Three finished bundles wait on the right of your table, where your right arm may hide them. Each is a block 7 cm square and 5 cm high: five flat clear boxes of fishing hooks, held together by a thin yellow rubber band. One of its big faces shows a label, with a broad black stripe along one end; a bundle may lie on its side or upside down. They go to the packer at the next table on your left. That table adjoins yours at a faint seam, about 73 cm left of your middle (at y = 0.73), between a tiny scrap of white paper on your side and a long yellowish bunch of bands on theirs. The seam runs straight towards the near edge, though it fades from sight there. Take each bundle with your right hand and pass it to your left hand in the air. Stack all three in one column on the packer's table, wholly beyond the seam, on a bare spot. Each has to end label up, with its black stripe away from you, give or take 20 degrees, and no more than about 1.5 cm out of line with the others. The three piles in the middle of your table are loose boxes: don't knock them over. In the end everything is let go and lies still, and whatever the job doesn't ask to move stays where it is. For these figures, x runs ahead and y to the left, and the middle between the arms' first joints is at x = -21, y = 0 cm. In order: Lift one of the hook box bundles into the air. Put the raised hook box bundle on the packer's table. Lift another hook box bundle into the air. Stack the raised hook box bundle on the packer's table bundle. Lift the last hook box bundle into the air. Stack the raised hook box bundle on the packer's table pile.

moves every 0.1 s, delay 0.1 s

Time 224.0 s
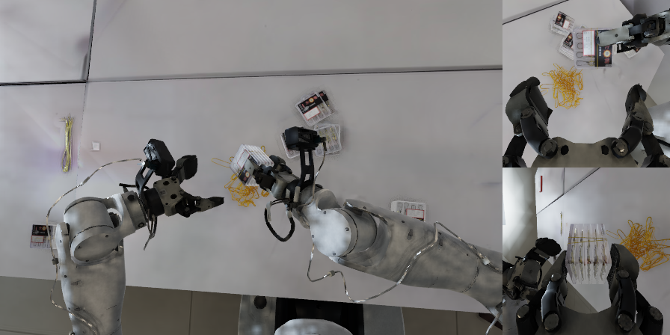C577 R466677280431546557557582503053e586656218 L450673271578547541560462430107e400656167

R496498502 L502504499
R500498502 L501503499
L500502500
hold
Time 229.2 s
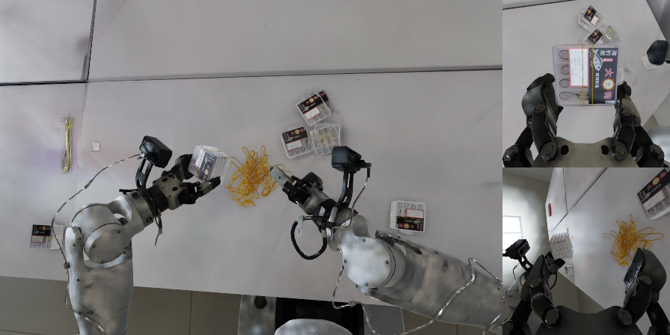C577 R491677273442542570546588485107e600661199 L436681276557558558582460459076e404657163

R553522488489514504500 L437513495491471505490
R552521488487513503500 L438513490492471505490
R551521487485513503500 L439513487492472505490
R551521487484512502500 L439513484491473505490
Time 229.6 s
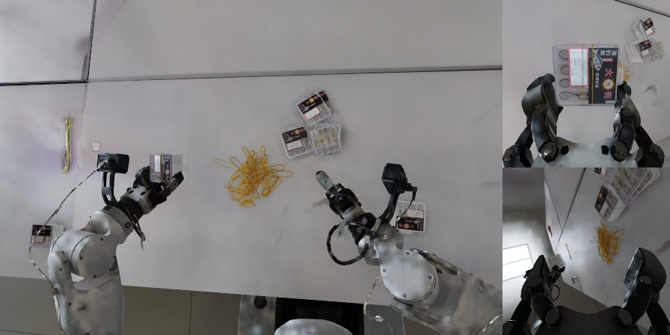C577 R514687267454555570533584457107e611658182 L407688273521571567594465507076e407657155

R551521486482512502500 L439512482491473505490
R551521486480512502500e516487473 L440512478492473505490e509502493
R549520486479512502500e513487478 L442512476492474504490e507502496
R546519487478512501500 L444512473492474504490
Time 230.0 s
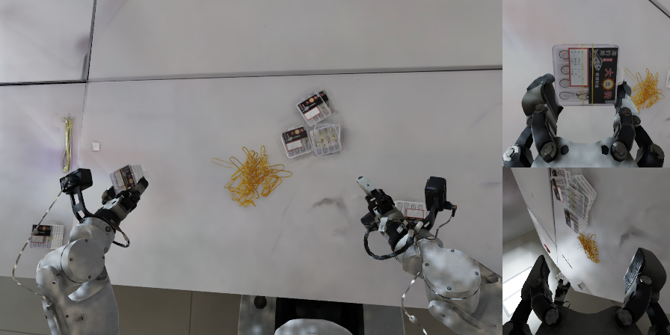C577 R531695262461570560521570432107e616653174 L385692266494578562587474542075e409657152

R543517488478511501500 L443512471491474505490
R539516490478511502500 L445513468491475504490
R540518491476511501500e514483510 L445511467492475504490
R537517492476511500500e517479517 L445510465493475504490
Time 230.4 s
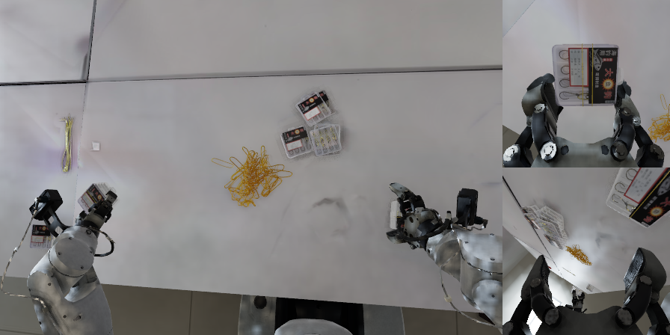C577 R547702254465588534505538407107e621648173 L359698251465584542562487577075e408656152

R538515495477511499500 L447510464493476504490
R533514494478510501500 L450510464492477504490
R531513495479509501500 L453508465493479504490
R524509498485507500500e509484516 L465505474495485503490
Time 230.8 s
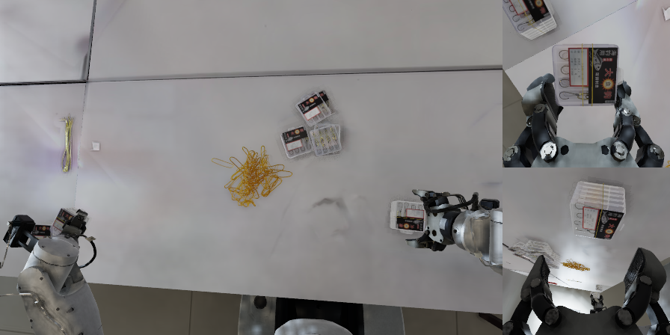C577 R558707251465593511493509401107e624643178 L341702238452585522538498592075e406656153

R517507500490505499500e508484514 L477504482497490502490
R511504500495502499500 L489501492498495501490
R506502502 L495499497
R504502501 L498498500e503503503
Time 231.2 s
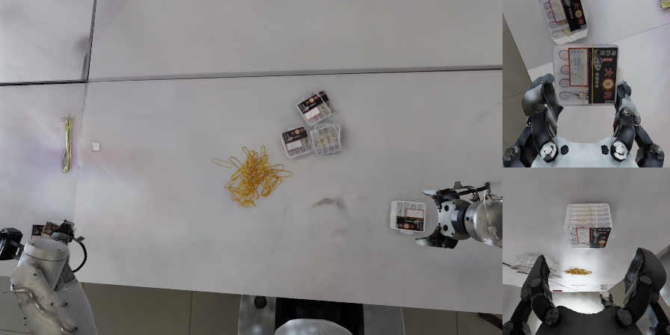C577 R561708251465594504490501401107e626640182 L335703234449584515530501595075e405655155

R504502500 Le504504502
R503502500
R503502500
R502501500
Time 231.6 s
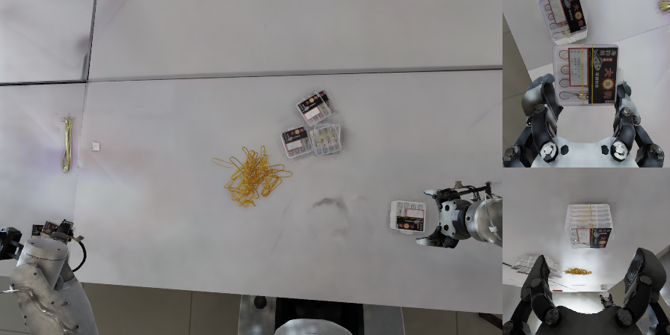C577 R561708251466594504489500401107e626640182 L335703234449584515530501596075e405656155

R502501500
hold
hold
hold
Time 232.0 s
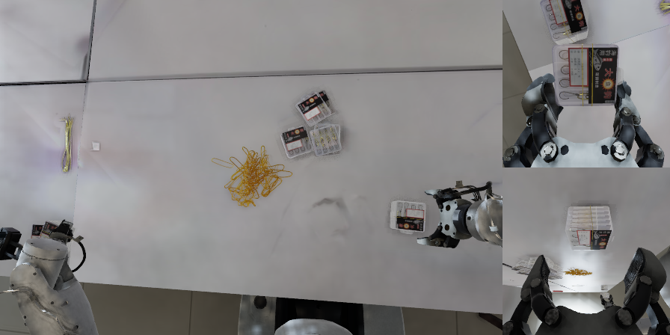C577 R562709251466594504489500401107e626640182 L335703234448584515530501596075e405656156

hold
R500505500 L493501499500498500490
R500510501 L487501499500495500490
R498520500 L472500499501490501490
R496527500500501500500e496506503 L461500500501487501490e491503531
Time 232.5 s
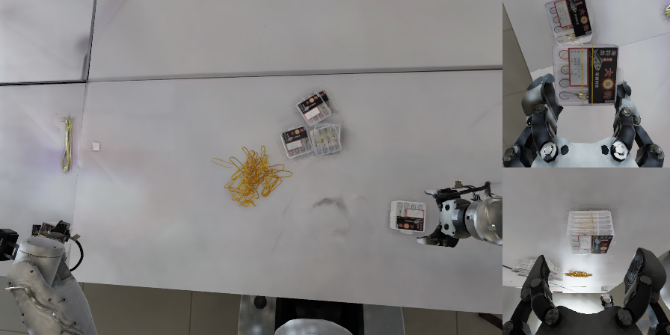C577 R562714251466594505489501401107e625641182 L327704233447584509520501598075e403656162

R495526498e497503504 L457501500500486500490e490502538
R497521499 L459503502501486499490
R498513501 L466506502501490500490
R498508500 L474508501500494500490
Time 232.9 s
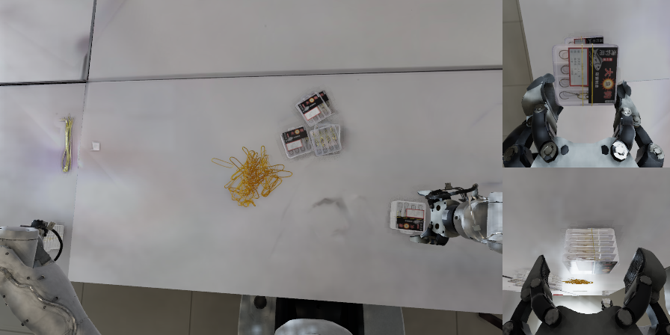C577 R561722251467594505489501401107e624643183 L312706233446584501503501600075e400656173

R498504500e503495505 L486511501
R498501500e504492506 L493511501e507505515
L498509501e510507512
L501507502
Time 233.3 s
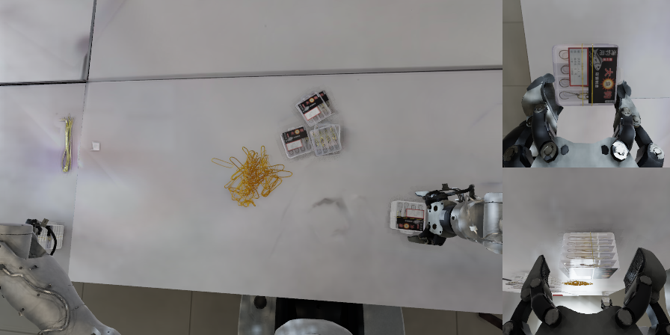C577 R561723251467594504489501401107e624642184 L309710233447584500502502600075e400656178

L500502501
hold
hold
hold
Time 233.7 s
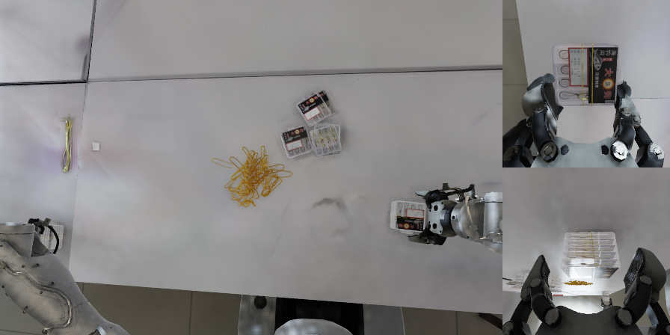C577 R561723251466594504489501401107e625642184 L309710233447585500502501600075e401657179

hold
R500500500500500500460 L500499500500500500533
R500500500500500500460 L500499500500500500533
R500500500500500500460 L500500500500500500528
R500500500500500500460 L500500500500500500509
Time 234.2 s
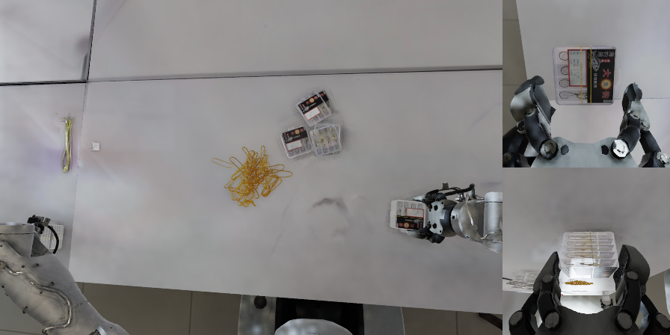C577 R561723251466594504489501401075e625642184 L309710233446584500502501600107e401657179

R500500500500500500460
R500500500500500500460
R500500500500500500460
hold
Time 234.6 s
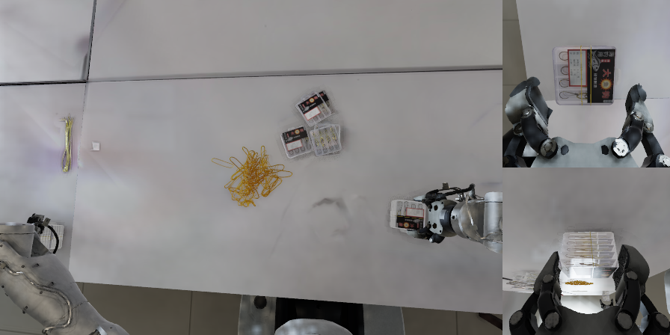C577 R561723251466594504489501401075e625642184 L309710233446584500502501600107e401657179

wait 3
R500499500 L502495500
R500498500 L504490500500501500500
R500490500 L508477500500503501500
R499483500 L512468499500503501500
R497468501e510480504 L518467502500508501500e504502484
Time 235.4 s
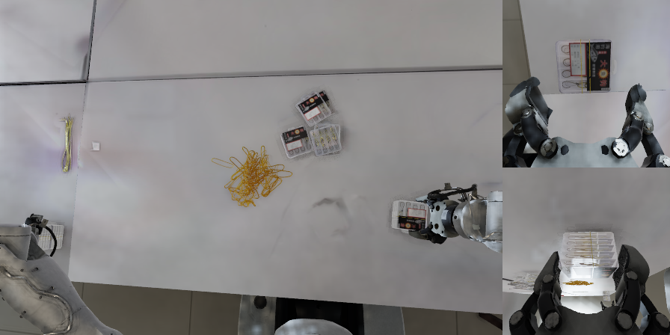C577 R562720251467594504488500401075e626639184 L313702233447585502505501600107e402657175

R497458501e512475505 L525470505500513501500e507504482
R493456505505499500490 L541481512502519503500
R486458508508499499490 L551487517503524506500
R471467512515497498490 L560492522505526510500
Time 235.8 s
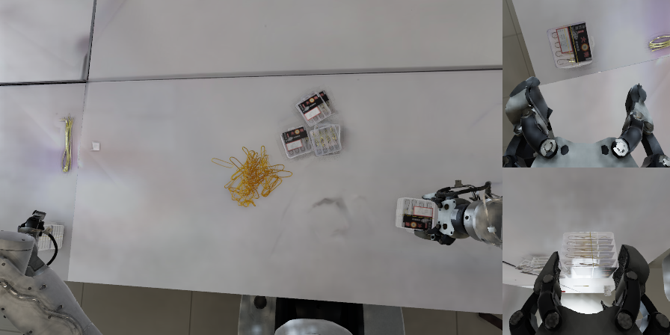C577 R559703254469594512487508401075e628635186 L331692239444580522535499594107e410660162

R460475518521496498490 L561491526508526514500
R451480516521495499490 L563494525509525516500e544503458
R449483516521495499490 L562494523509525517500e541497457
R447483516521494499490 L563496521508525517500
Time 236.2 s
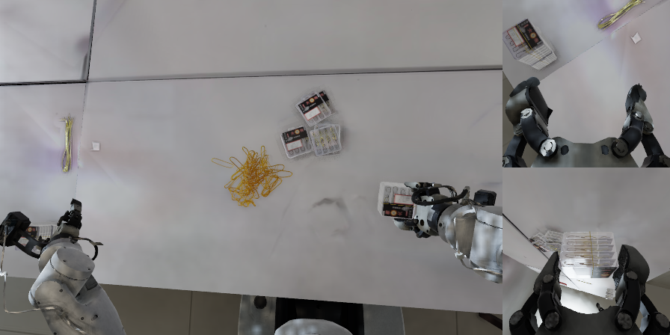C577 R542696263472588539493539408075e622642190 L355687251440559554567501574107e425661147

R446483515521493499490 L561496519507524518500
R446483515520492499490 L560497517507524518500
R447484515518491499490 L559498516506525518500
R448484516517490499490 L558499513505525518500
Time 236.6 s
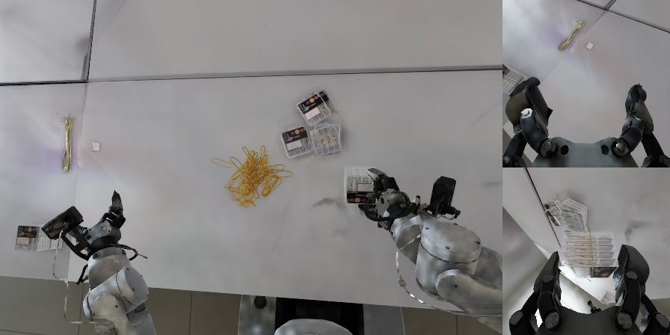C577 R522689271470574560504564423075e611653196 L378683259450534580587517547107e433655134

R450487517516490498490 L559499513505524519500
R450487516515489498490 L559500511505523520500
R451487516514488498490 L560500511505524519500
R451488517514487498490e471508519 L560501509504524520500
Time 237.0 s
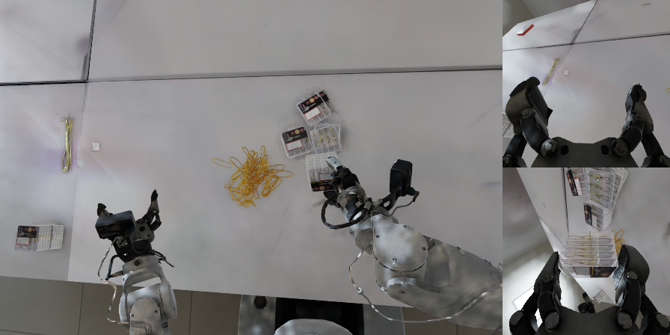C577 R505685277463563569516577438075e601657204 L399680263470515594590538523107e431650128

R451488517513486497490e471506519 L560500508503523522500
R451489516512485497490 L563499507503522522500
R451487517512484497490 L565498506504522522500e486499504
R452488516510483495490 L567498504503520522500e488501505
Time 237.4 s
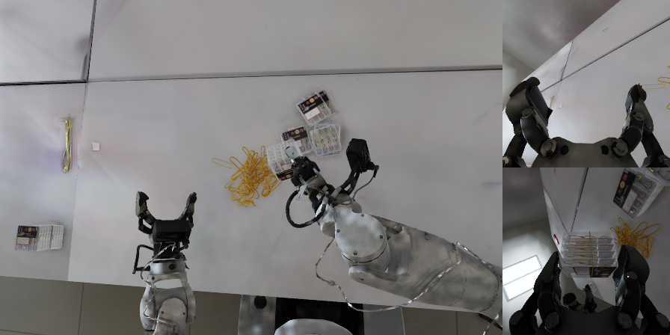C577 R482680284448552568533586460075e590656215 L429679266502503600571570496107e424648129

R451488516510482495490 L566497503503519522500
R453488516509482495490 L556496508503515517500
R456489516508482495490e473482527 L544497514502511513500
R468490513507486496490e479486519 L526498515501506507500
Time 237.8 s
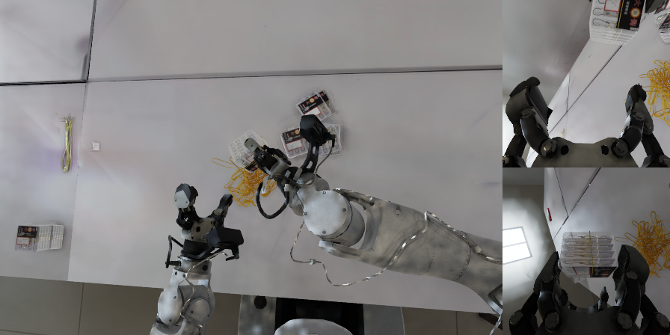C577 R464676290435548558547586481075e581650226 L449678269520503598551585487107e421650133

R479494509504492497490 L511499514
R489497504502496498490 L504501508
R495496501 L502501503
R499498500
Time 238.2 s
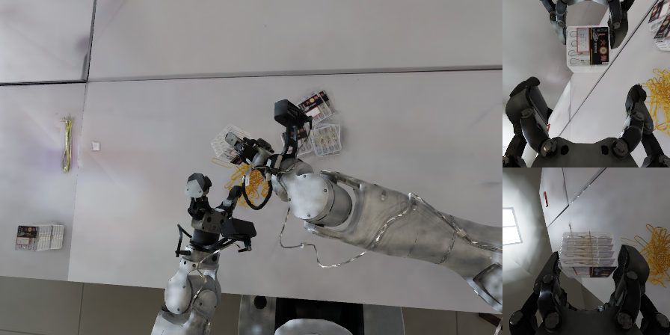C577 R460676291433549556550585485075e577647229 L451678272521503598550586487107e420653136

hold
R499498500
R499498500
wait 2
L502500506
L504500511499499500500
L506500522499498499500
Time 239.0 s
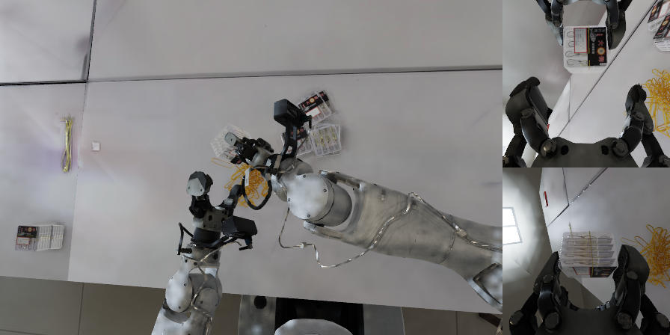C577 R460675291433549556550585486075e577647229 L452678275520504598550585486107e421656140

L508500530
L507499530
L505499527
L503500518
